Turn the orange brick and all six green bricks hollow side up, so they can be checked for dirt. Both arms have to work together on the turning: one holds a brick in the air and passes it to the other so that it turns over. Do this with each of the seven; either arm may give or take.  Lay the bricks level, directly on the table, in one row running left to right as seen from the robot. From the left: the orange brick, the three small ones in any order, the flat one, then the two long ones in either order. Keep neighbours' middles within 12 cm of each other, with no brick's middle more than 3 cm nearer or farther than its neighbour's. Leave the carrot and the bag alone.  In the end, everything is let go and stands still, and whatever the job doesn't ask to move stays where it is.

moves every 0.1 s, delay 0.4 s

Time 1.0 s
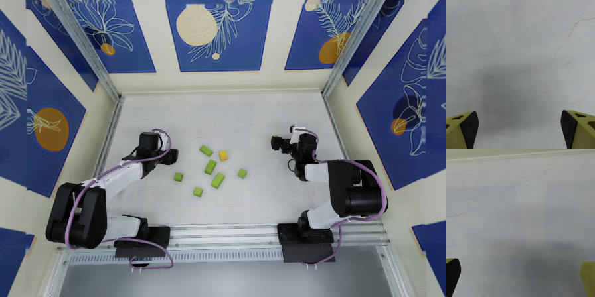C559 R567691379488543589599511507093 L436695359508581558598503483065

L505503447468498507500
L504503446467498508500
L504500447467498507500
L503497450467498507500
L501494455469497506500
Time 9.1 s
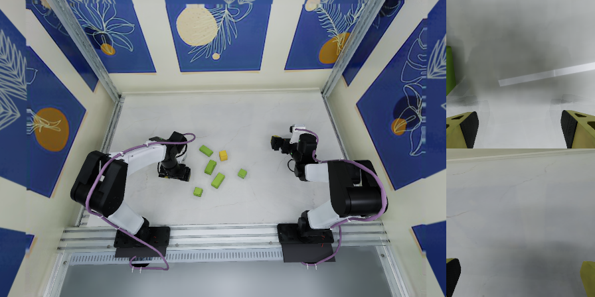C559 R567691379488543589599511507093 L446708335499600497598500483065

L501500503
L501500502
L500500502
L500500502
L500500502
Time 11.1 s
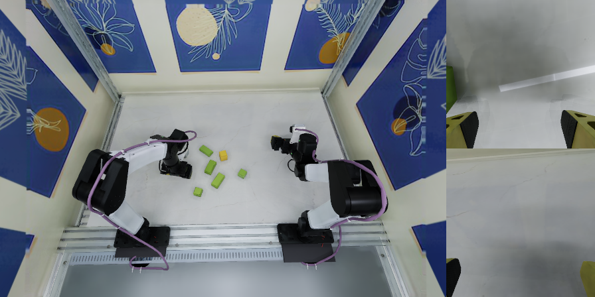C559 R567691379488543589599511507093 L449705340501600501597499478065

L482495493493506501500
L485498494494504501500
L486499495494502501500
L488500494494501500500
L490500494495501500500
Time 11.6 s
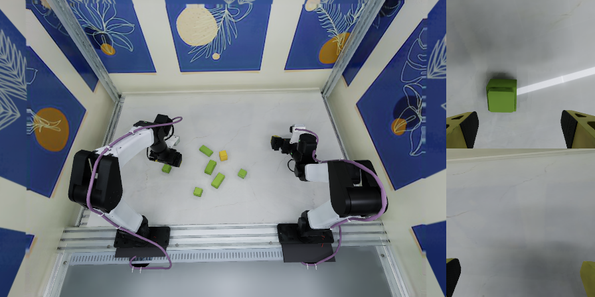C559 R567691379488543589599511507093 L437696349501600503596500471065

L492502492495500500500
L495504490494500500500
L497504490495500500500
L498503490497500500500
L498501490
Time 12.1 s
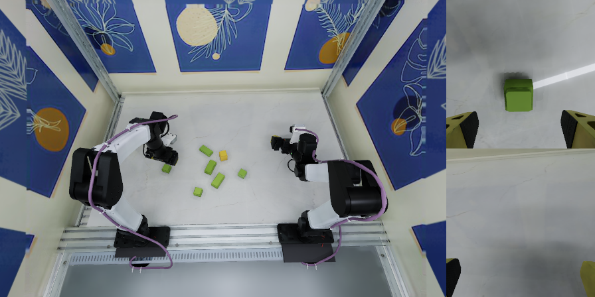C559 R567691379488543589599511507093 L434696350500600502595500469065

L498501490
L498501490
L498501490
L498501490
L498501491
L498499493
L499498495
L499497496
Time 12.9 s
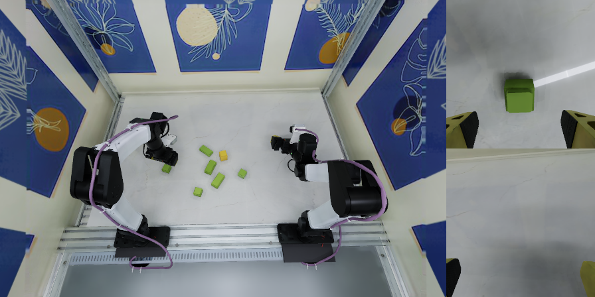C559 R567691379488543589599511507093 L434697350500600500595500468065

L498497496
L498497496
L498497496
L498497496
L498497496
L498498496
L499498496
L499499497
L499500498
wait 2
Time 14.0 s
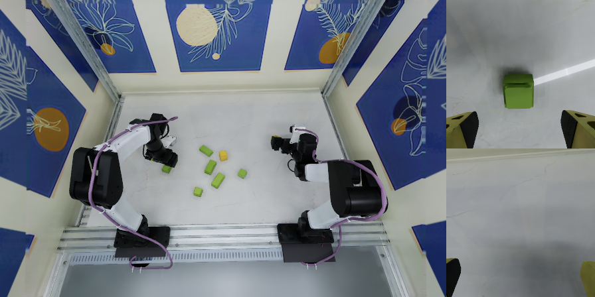C559 R567691379488543589599511507093 L433697348500600499595500468064

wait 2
L499508498499499500500
L498516498499498500500
L497523498500497500500
L498525504502496500500
L499521509503496500500
L501519512503497500500
L501520512503497500500
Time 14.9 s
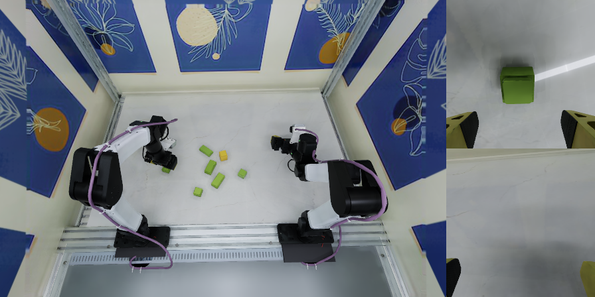C559 R567691379488543589599511507093 L432700345499600495595499469064

L501522509502497500500
L501518508501497500500
L501516509501497500500
L501515509502497500500
L503510509502499500500
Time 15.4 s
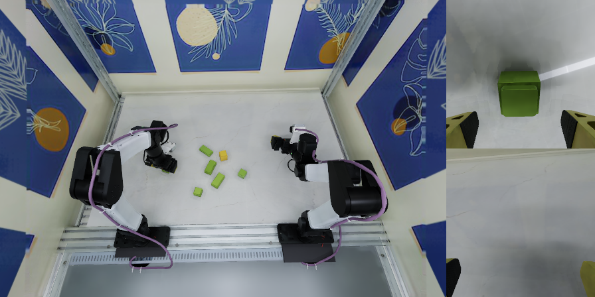C559 R567691379488543589599511507093 L432705345499600497595500469064

L504505509502501499500
L504503509
L504504509
L503504509
L503504510
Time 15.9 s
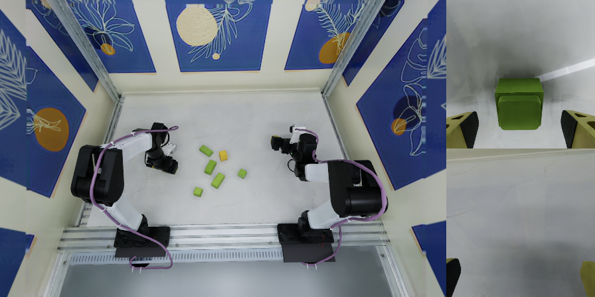C559 R567691379488543589599511507093 L432707345499600497595500469064

L503504510
L503504509
L503504510
L503504510
L503504509
L503504509
L503504510
L503504510
L503504509
L504503515503500500500
L505503520505501500500
L508504522505501500500
L510505524506502499500
L510506522505502499500
L509505519504501499500
L507504514503501500500
L505503511
L504503508501500500500
L503502505
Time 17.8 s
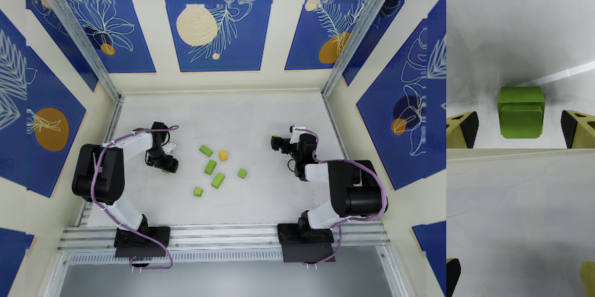C559 R567691379488543589599511507093 L432708347500600499595500469064

L501502503500500500500
L501502502
L502502502
L503502502
L503502502
L503502502
L502502502
L502502502
L501502502
L501502502
L501502502
L501502502
L501502502
L501502502
L501502502
L501501502
L501501503
L501500503
L501499503
L501499503
L501499503
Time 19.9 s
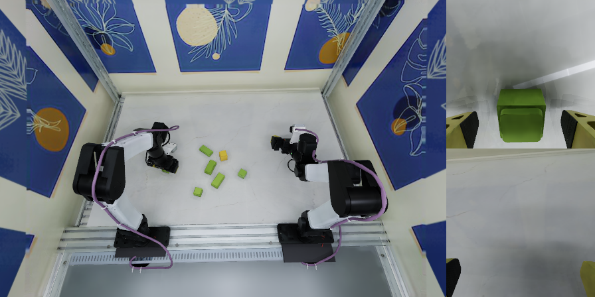C559 R567691379488543589599511507093 L432708347499600498595500469064

R498501497501497500468 L501499503501500499460
R496502494502493501468 L501499503501500499460
R490503491502486502484 L501499503501500500479
R485503490504480504500 L501499503501500500493
R476496491506476505500 L500499503501500500493
R468491489508473505500 L501499503501500500493
R462484487510471505500 L502490505501500496490
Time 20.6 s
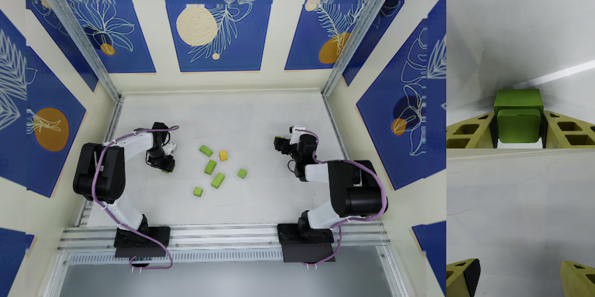C559 R567692377485544589599512511061 L432708347499600498595500469031

R461482486511471505500 L503481507502499492490
R461482484510471505500 L506469506501498485490
R461483483510471506500 L508461502499498478490
R461483482509471506500 L515456499497497474490
R461482482510471506500 L523453498498498471490
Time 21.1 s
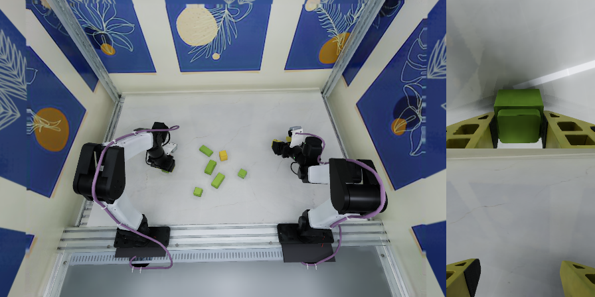C559 R558690374458536583591517538061 L433708348501600499595499469031

R461480482510471505500 L536457497497499469490
R462478484511471505500 L542460496497499468490
R461476485512470506500 L548463497497498468490
R461477484512470506500 L551466499497497468490
R471483487509477504500 L540473499497497475490
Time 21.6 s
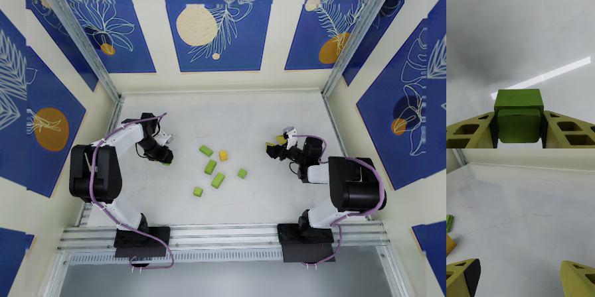C559 R546685369433526569574520564061 L437697351526596497593474474031

R471482486509477504500 L541474501497497475490
R470482485509476504500 L546473503497497474490
R475486487508480504500 L539477503497498478490
R475487485508479504500 L542476506498497476490
R473486484508478504500 L544475509498497473504
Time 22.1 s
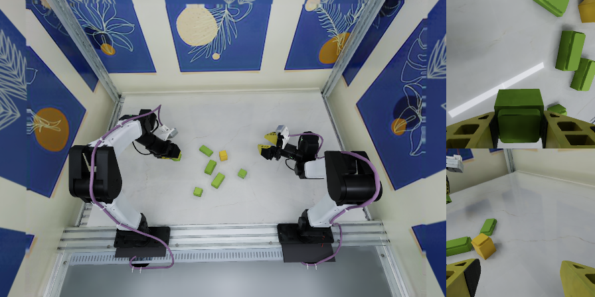C559 R535679365415515550552517584061 L449689351553585496582447478031

R477488488506481504500 L538478508499497477490
R475487486507480504500 L541478506498498475493
R474487484506478504500 L543477505497498473493
R478489487504482503500 L536481503497498477493
R480489487503482503500 L538479502496499475490
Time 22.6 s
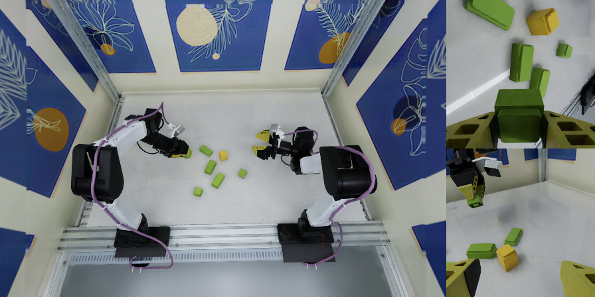C559 R525674362405507529530511595061 L463683352571570495568429482031

R481491487502482503500 L541476503496499472490
R484495489501485503500 L534479501497499476490
R482495489500487502500 L537475501497500475490
R481495490500490502500 L540468502498500472490
R484495493500492501500 L533469502500501476504
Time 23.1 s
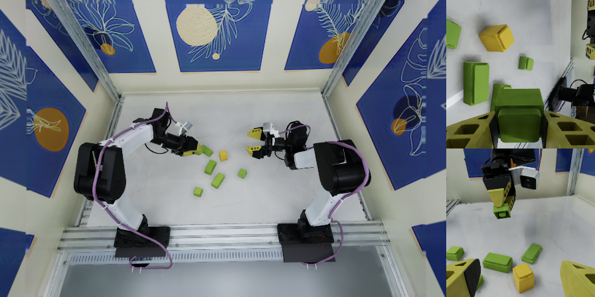C559 R518670359401502511511503599061 L476679353585552495551415487031

R481497498499496501500 L531465499502502474500
R479499502498500500500 L529461501503501472490
R480500504497502500500 L527463496503502471490
R484501508497503500500 L526462496504503471490
R491502510497504500500 L520465497505501474504
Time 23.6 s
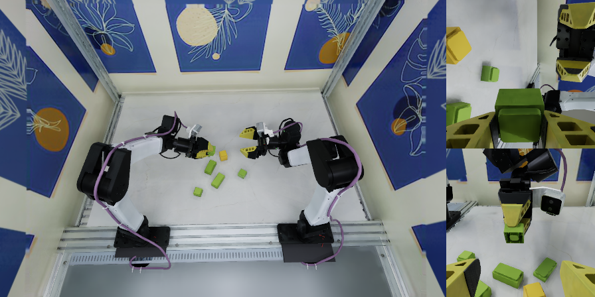C559 R512668356400500500500500600061 L488676353595531495531405496031

R495503509497503500500 L515466497506500478500
R498506503497502500500 L510469496507500482490
R500509499497500499500 L505471497508499487490
R500510498497500499500 L501475499508498492490
R500510498496500499500 L499485499504498495504
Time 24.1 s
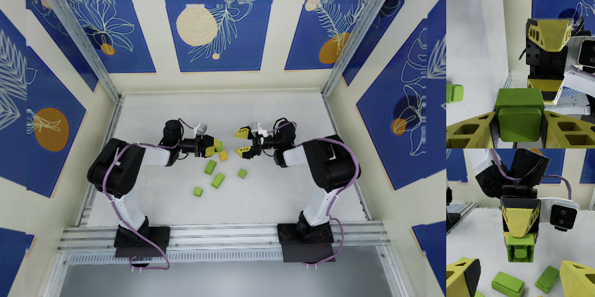C559 R507667356400499500500499600061 L496673354600508498508400501031

R500510498496500499500 L499494499501499498500
R500510498496500499500 L499498499499499500490
R500510498496500499500 L498502499497500501490
R500510498496500499500 L498504500496500501490
R500510498496500499500 L498502500498500501504
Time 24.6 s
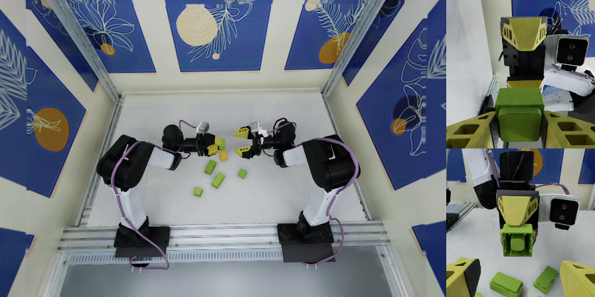C559 R507667356400499500500499600061 L497668354600500497500400499031

R500509498497500499500 L498501500
R500505499 L498500500500500500490
L498498500
L498498500
L499497500501499499504
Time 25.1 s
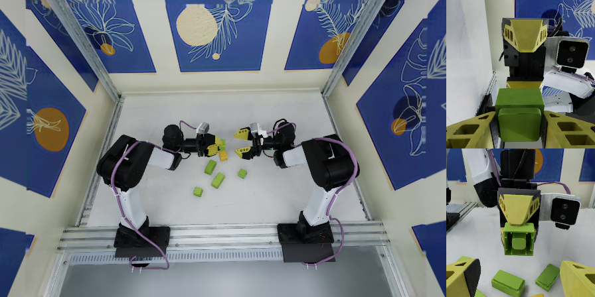C559 R507669355400500500500501600061 L497670354600501497502400504031

L499498500
L498498500501499499490
L498498500
L498498500
L498497499502500499504
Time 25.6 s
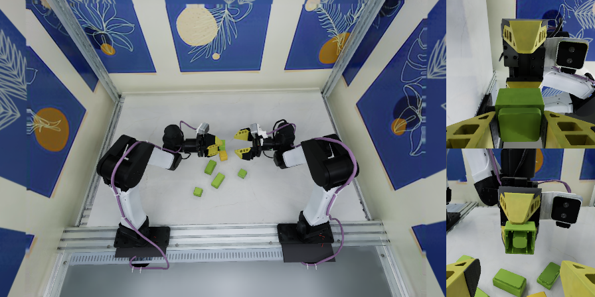C559 R507669355400500500500502600061 L497670354600502497502400504031

L498497499
L498497500502500499490
R494499502 L498498500
R488498504499501501500 L498497500
R480499504 L498498500502499499504
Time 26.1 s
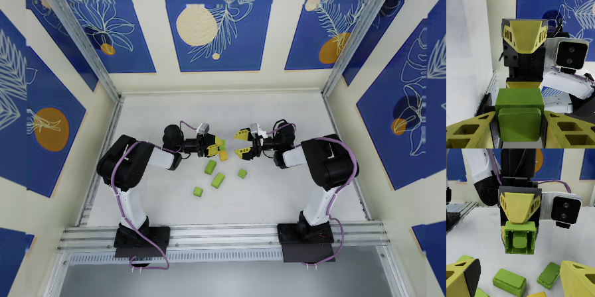C559 R507669355400500500500502600061 L497670354600502497502400505031

R476498505 L498498500
R480492507 L498497500502500499490
R484490509501502502500 L498497499
R487491510500503501500 L498498499
R487493509 L499498500
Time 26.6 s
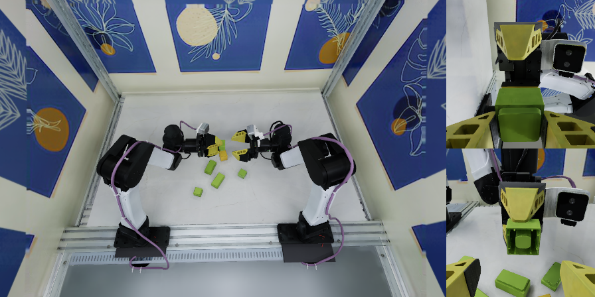C559 R503672354400501499499505600061 L497670354600502497502400505031

R488493507499502501500 L498497500
R489495507 L498497500
R490496507497501500500 L498497500502499499504
R494495505500500501500 L498497500
R498494503502500501500 L498498500502499499490
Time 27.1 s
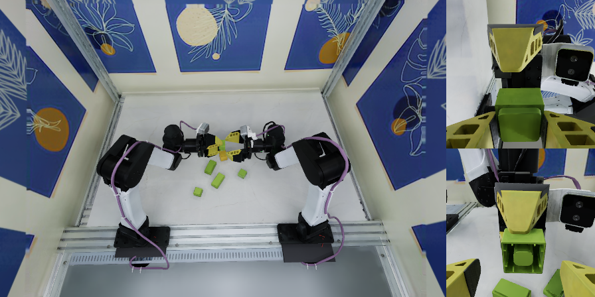C559 R498672354400501500500504600061 L497670354600502497502400505031

R499494503 L498498500
R499493503 L498497500
R499493503 L498497500
R499493503 L498497500
R499493503 L498497500502500499504
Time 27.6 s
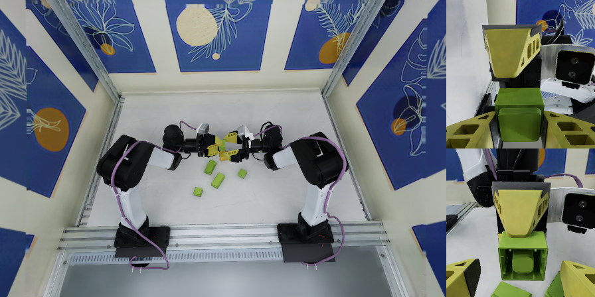C559 R496672354400501500500505600061 L497670354600502497502400505031

R499493503 L498497500502500499490
R499493503 L499498499502500499493
R499493503 L499498499502500499493
R499494502 L499498499502500499493
R500495502 L498497499
R500496501 L498497499
R500497501 L499498499
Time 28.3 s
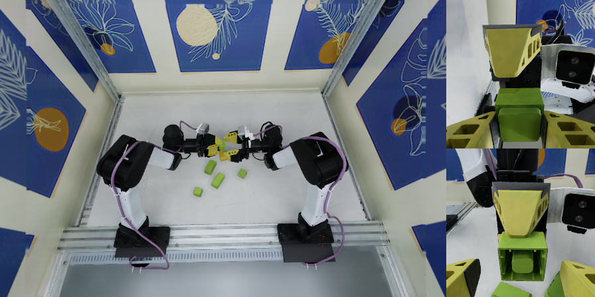C559 R496672354400501500500505600061 L497670354600502497502400505031

R500497501 L499498499
R500497501 L499498499
R500497500 L499497499
R500497501 L499498499
R500497500 L499498499
R500497500
R500497500
R500497500
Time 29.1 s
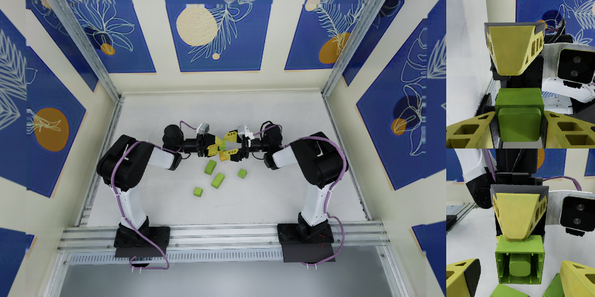C559 R496671355400501500500504600061 L497670354600501497501400504031

R500497500
R500497500500500501462
R500497500500500501462
R500497500500500501480
R500497501501500500492
R500497501501500500493
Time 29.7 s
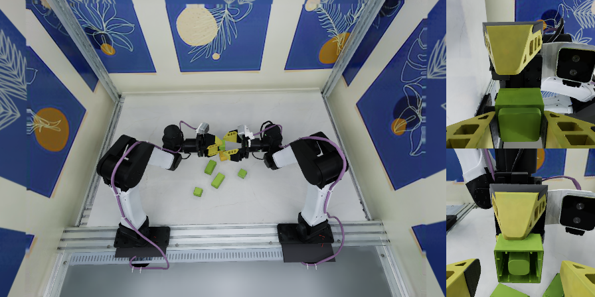C559 R496671355400501500500504600043 L497669353600501497501400503031

R500497501501500500493
R500497501
R500497501
R500497501
R500498501
R500498501
R500498500
R501498500
hold
R501498500
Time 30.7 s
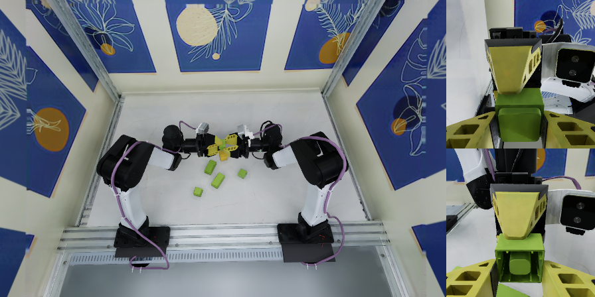C559 R496671355400501500500504600031 L497669354600501498501400503031

hold
R501498500
hold
hold
L500500500500500500533
L500500500500500500533
L500500500500500500520
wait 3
R507500501500501498490 L496499501499498503500
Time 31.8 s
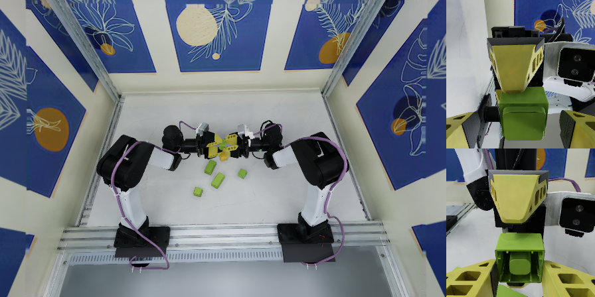C559 R496670355400501499500503600031 L497669353600501498501400503063

R514498501500501495490 L491497500498498505500
R518500500500501488490 L481500500494494511500
R520505499499500481490 L472500503492490516500
R515515497496498476490 L472505503490489520500
R513526495493498473490 L477514503486489523500
R515539493489499470490 L484522504484489525500
R519543491488499469490 L487521505484489525500
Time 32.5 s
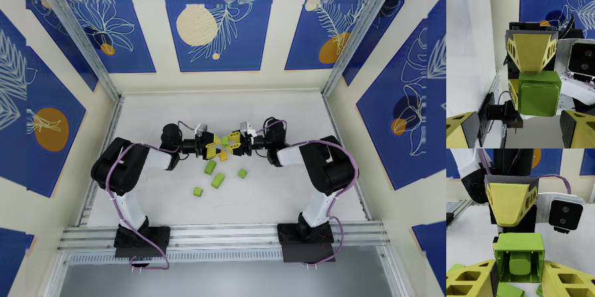C559 R500666357400508503503499600031 L493668353600507500507400505063

R522539490490498470490 L487519504485489525500
R524538491490498470490 L487515503486489525500
R525539492490498470490 L487513503487490525500
R525541492489498470490 L488510502488490525500
R526542492488498470490 L489509500488491525500
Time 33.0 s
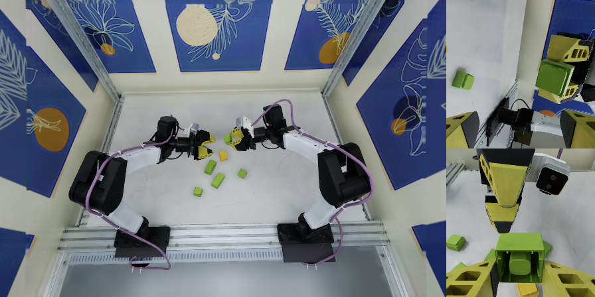C559 R504669359408539503503499600031 L488673355594533509530407521063

R526540492488498470490 L489510498488491525500
R525537492489498470490 L487512498487491526500
R525535492489498471490 L486514498486491526500
R524534491489497471490 L486517498485490526500
R523533491489497471490 L484519497484489527500
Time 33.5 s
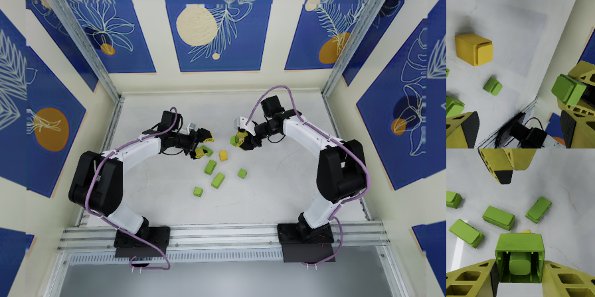C559 R511674361424565503503500600031 L485677358582555513548420535063

R524533490489497470490 L483519495483489527500
R525532490489497470490 L483516496484488527500
R526531490490497470490 L482515495484488527500
R526530491490497469490 L481514494484488527500
R527529491490497469490 L479513493484488528500
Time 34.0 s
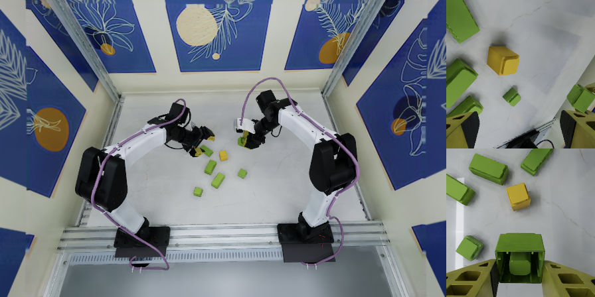C559 R519680363449586501504501600031 L483680360563576513564439548063

R527528492490497469490 L478512492484488528500
R527526490489498470490 L478511491484488529500
R526524489489498472490 L477510490484488529500
R523525487489499477490 L476509489484488530500
R521527486489500481490 L474508487484488530500
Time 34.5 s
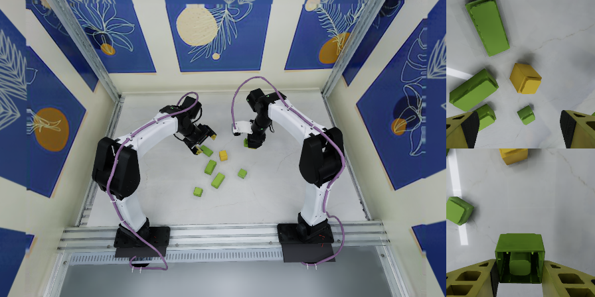C559 R527685365483599498502502600031 L481684364538592508571465562063

R516534486490501486490 L474506486484489529500
R511541488492502490490 L473505483485490528500
R508542486492502493490 L474506482486492525500
R506542486492501494490 L475508480488493521500
R503534490493501496490 L478517482490495517500
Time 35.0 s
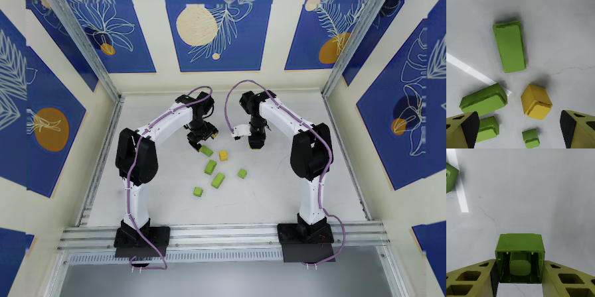C559 R533689366505600496500504600031 L480688367514599499569491572063

R502528491494501496490 L482524485492496513500
R499522495495501498490 L484526485493498511500
R497519499497501500490 L485526485494498510500
R491513507500501503490 L488517489496498509500
R486509513503500506490 L490509492497498508500
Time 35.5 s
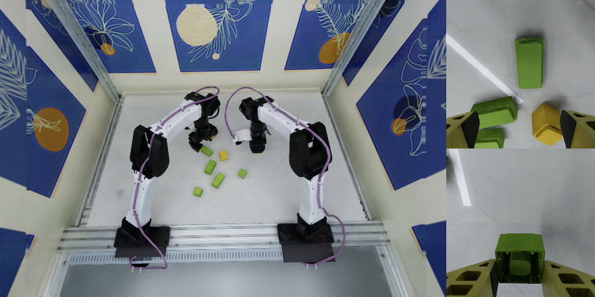C559 R534695365508599494500506600031 L477693367500600492564506576063

R486507515503500507490 L490505492497499508500
R488507510501500506490 L491503495498498507500
R491509504499500504490 L493503499500498505500
R493511500497500503490 L495502503501497504500
R494511498496500502490 L495502504502497503500
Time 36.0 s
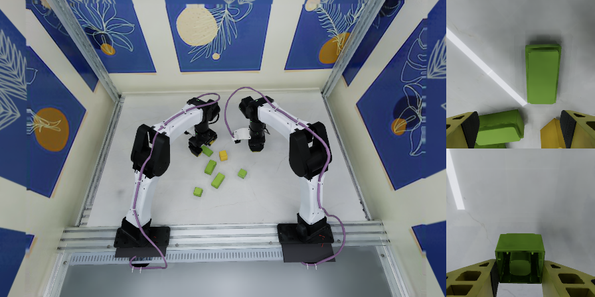C559 R532695369505600500500500600031 L476698366498599490564509576063

R495511498496500502490 L494501503501496503500
R495511497496500502490 L494501503501496503500
R495512497496500502490 L494501501501496503500
R495512496496500502490 L494500501501496503500
R495512496496500502490 L494500501500496503500
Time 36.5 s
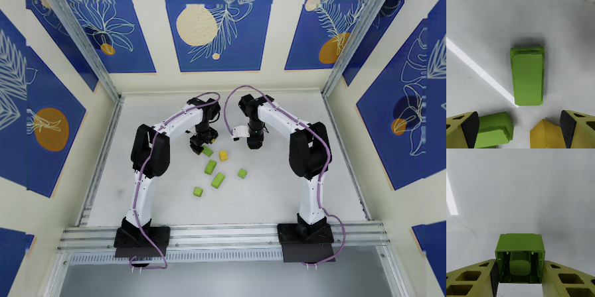C559 R531694371503600502500498600031 L478699369501600495564503577063

R496512496496500502490 L493499499499497503500
R496512496495500502490 L492499496498497504500
R496512496495500502490 L492499495498497504500
R496512496495500502490 L491499494497497504500
R496512496495500501490 L491499494497497505500
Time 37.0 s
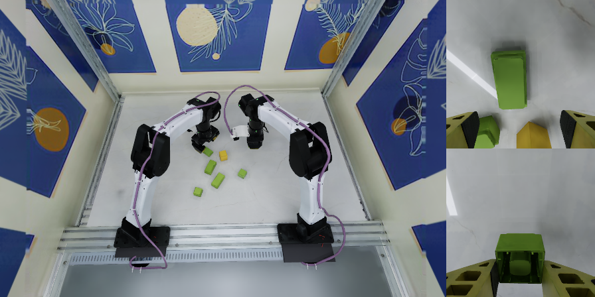C559 R531694371503600503500497600031 L479699372504600500563498578063

R495512496496500501490 L490499493497497505500
R496512495495500501490 L490499493497497505500
R497513496495500501490 L490499493497497505500
R497513496495500501490 L490499493497497505500
R496513495495500501490 L490499493497497505500
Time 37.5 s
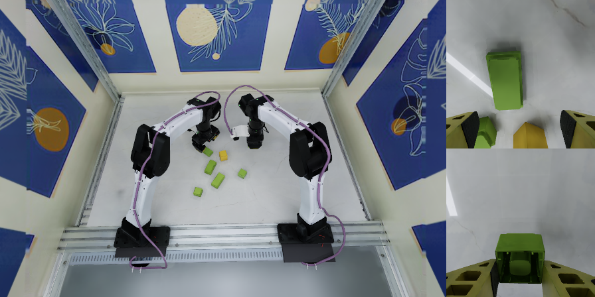C559 R531694371502600503500497600031 L480699372505600500563497578063

R496513495495500501490 L491499493497497505500
R497513496495500501490 L491499493497498504500
R497513496495500501490 L492499494497499504500
R497513496495500501490 L493499495498500503500
R497513495495500501490 L494499495498500503500
R497512495495500501490 L494499496498500503500
R497512496496500501490 L494499496498500503500
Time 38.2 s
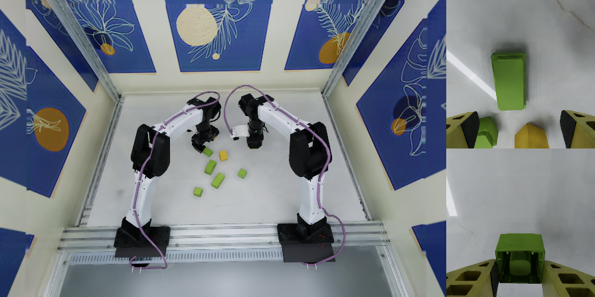C559 R531694371502600503500497600031 L479699372503600500561498579063

R497512496496500501490 L494499496498500503500
R497512496496500501490 L494499496498500503500
R497512496496500501490 L494499496498500503500
R498512496496500501490 L495499497
R498512496496500500490 L497499499
R498512496496500500490
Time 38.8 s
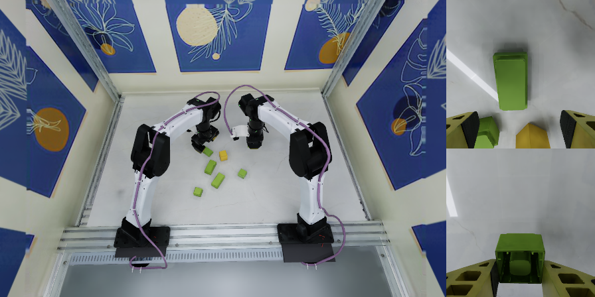C559 R531694371502600503500497600031 L478699371502600499561499579063

R499512496496500500490
R499512497496500500490
R499512497496500500490
R499511497496500500490
R499511497497500500490
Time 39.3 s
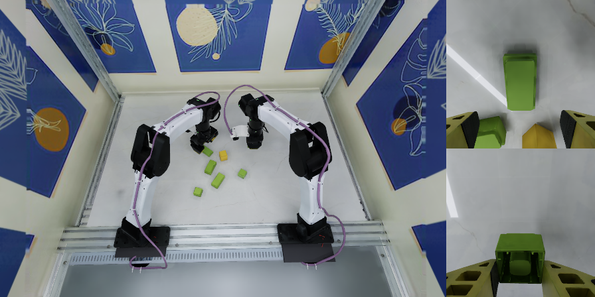C559 R530694371501600502500498600031 L477699370500600497561502579063

R499510497497500500490
R499510497497500500490
R499510497497500500490
R499510497497500500490
R499510497497500500490
R499510497497500500490
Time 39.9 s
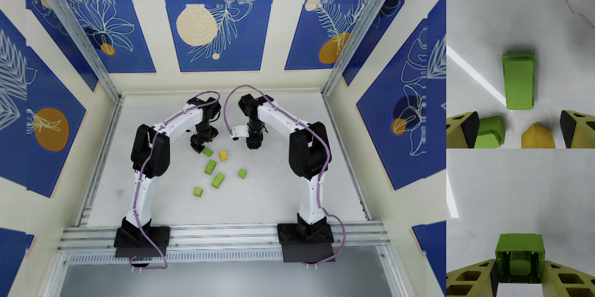C559 R530695371501600502500498600031 L477699370500600498561502579063

R500508497
R500505497
R501502497
R501502497
R501502497
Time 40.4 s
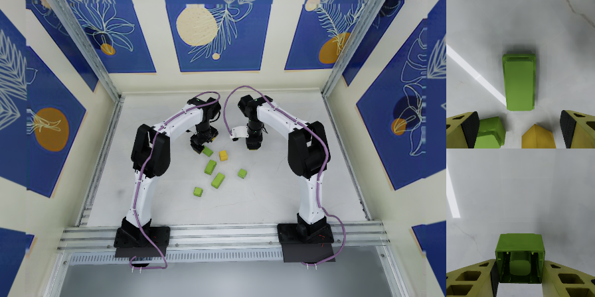C559 R530696370501600500500500600031 L477699370500600498561502579063

R501502497
R501502497
R503511493497500498490 L499504501501499499500
R505521489494500497490 L497508503
R506529487494500497490 L496518503
R506532488495500497490 L496527502500501500500
R504522492497500498490 L499524501
R501517498 L502522501
R500516501 L502521501
